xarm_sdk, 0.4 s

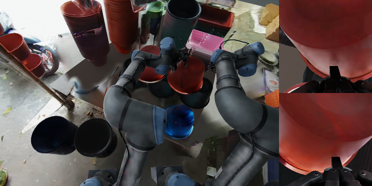R 708 -553 341, 27 40 -87, 96 -10 25, 0. L 731 -319 338, 19 -44 -88, -96 9 -26, 0. Camera 126 -4 1070, 47 -4 -88, -4 -100 2
right.set_servo_cartesian([708.1, -552.9, 340.9, 163.8, -24.4, 90.8])
right.set_gripper_position(0)
left.set_servo_cartesian([730.6, -318.7, 338.5, -163.5, -23.7, -102.3])
left.set_gripper_position(4)

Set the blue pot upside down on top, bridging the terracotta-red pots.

right.set_servo_cartesian([700.7, -572.4, 354.4, 163.7, -24.4, 90.8])
left.set_servo_cartesian([728.9, -296.9, 354.9, -163.3, -23.7, -102.4])
left.set_gripper_position(2)
